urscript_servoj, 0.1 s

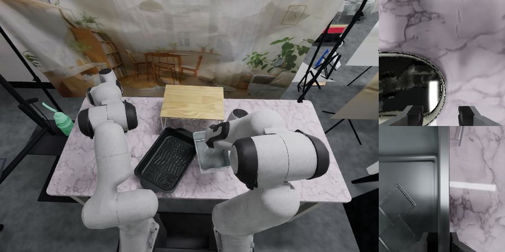R joints 12 -5 -8 -161 13 153 27, 367 -187 145, -4 11 -99, 19 -97 -11, 3. L joints 12 52 10 -78 -9 130 -29, 689 463 80, -2 1 -100, 99 12 -2, 34. Camera -180 -26 1122, 57 2 -82, 4 -100 0
servoj([0.2107, -0.0949, -0.1331, -2.8013, 0.2220, 2.6627, 0.4687]) # right
rq_move(245) # right
servoj([0.2060, 0.9154, 0.1660, -1.3698, -0.1526, 2.2627, -0.4978]) # left
rq_move(143) # left

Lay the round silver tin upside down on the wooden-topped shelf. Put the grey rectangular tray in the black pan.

servoj([0.2097, -0.0974, -0.1246, -2.8026, 0.2105, 2.6820, 0.5001]) # right
rq_move(255) # right
servoj([0.2084, 0.9076, 0.1653, -1.3753, -0.1553, 2.2601, -0.4942]) # left
rq_move(136) # left
